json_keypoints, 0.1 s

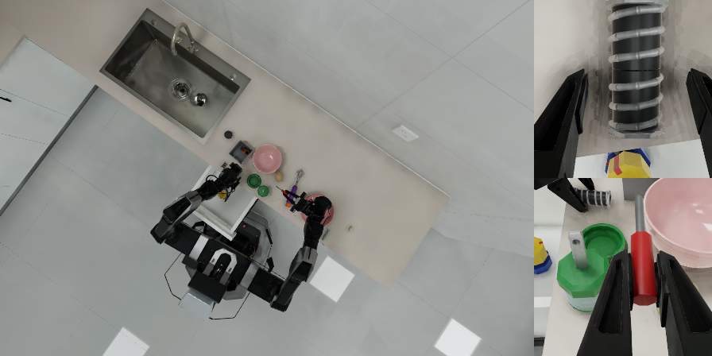R 473 -100 188, 12 96 -26, 99 -13 0, 11. L 436 169 18, 48 -13 -87, -26 -97 0, 49. Camera 422 -28 1478, 5 3 -100, 49 -87 0
{"right": {"points": [457.8, -214.7, 219.2, 457.3, -97.9, 187.8, 487.7, -101.8, 187.9]}, "left": {"points": [378.1, 184.8, 121.8, 427.4, 136.0, 18.0, 445.0, 202.6, 17.9]}}

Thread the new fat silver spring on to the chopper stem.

{"right": {"points": [457.7, -214.5, 219.0, 462.4, -98.4, 187.5, 482.2, -100.9, 187.6]}, "left": {"points": [378.4, 184.7, 117.2, 427.5, 135.9, 13.2, 445.1, 202.9, 13.2]}}
